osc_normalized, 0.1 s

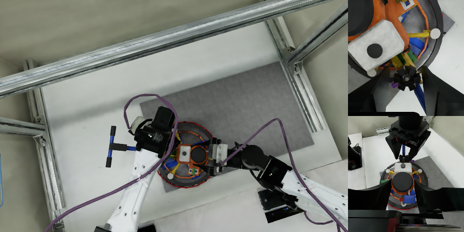R 232 -13 151, 38 89 -27, 92 -38 3, 62. L 269 81 131, 1 1 -100, -59 81 0, 52. Camera 233 70 956, 18 -5 -98, -28 -96 0

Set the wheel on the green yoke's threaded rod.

[0.000, 0.000, 0.000, 0.000, 0.000, 0.000, 0.50, 0.002, 0.000, 0.000, 0.006, -0.006, -0.007, -0.19]
